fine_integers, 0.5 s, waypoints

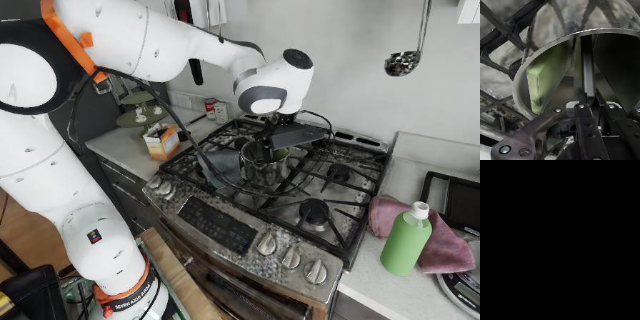R 536 -3 165, 16 44 -88, -92 39 3, 10. Camera 53 -485 583, 49 67 -56, 76 -64 -10
53635,-274,16464,-14997,22717,4075,956

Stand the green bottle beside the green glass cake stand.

53635,-274,21464,-15044,22722,4096,2404
